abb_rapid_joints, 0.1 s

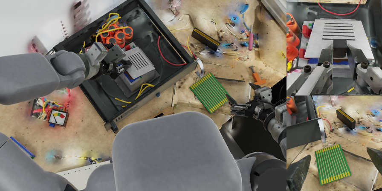R joints -132 61 70 136 40 -20 -17, 292 -327 176, 77 23 -59, 26 -96 -3, 88. L joints 125 58 -63 -111 -97 2 0, 452 16 167, 27 -57 -77, -90 -44 1, 20. Camera 4 45 1293, 28 -5 -96, -19 -98 0
T_ROB_R: MoveAbsJ [-131.8,60.8,69.8,135.7,39.7,-20.5,-16.7], vmax, fine, tool0;
T_ROB_R: g_MoveTo 88.2;
T_ROB_L: MoveAbsJ [124.6,58.4,-62.7,-111.5,-96.9,2.4,0.4], vmax, fine, tool0;
T_ROB_L: g_MoveTo 20.1;

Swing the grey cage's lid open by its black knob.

T_ROB_L: MoveAbsJ [122.0,62.7,-66.0,-109.6,-102.0,8.4,1.8], vmax, fine, tool0;
T_ROB_L: g_MoveTo 9.7;
